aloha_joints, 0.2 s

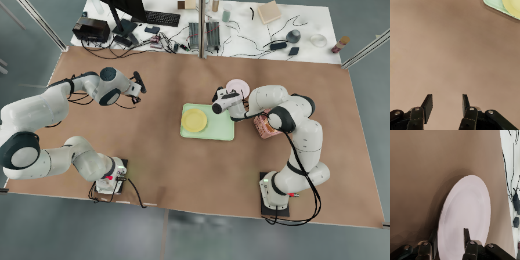R joints 22 40 16 -109 -93 126 48, 614 -251 28, 68 -40 -62, 54 -31 78, 40. L joints -44 -28 24 -154 23 142 23, 423 381 243, 25 -5 -97, -84 -51 -19, 46. Camera -146 -16 1266, 35 2 -94, 8 -100 1
[-0.766, -0.480, 0.424, -2.683, 0.403, 2.482, 0.407, 0.53, 0.382, 0.701, 0.274, -1.896, -1.616, 2.201, 0.833, 0.46]

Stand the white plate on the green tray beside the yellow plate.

[-0.766, -0.480, 0.424, -2.683, 0.403, 2.482, 0.407, 0.53, 0.367, 0.710, 0.274, -1.890, -1.616, 2.232, 0.820, 0.45]
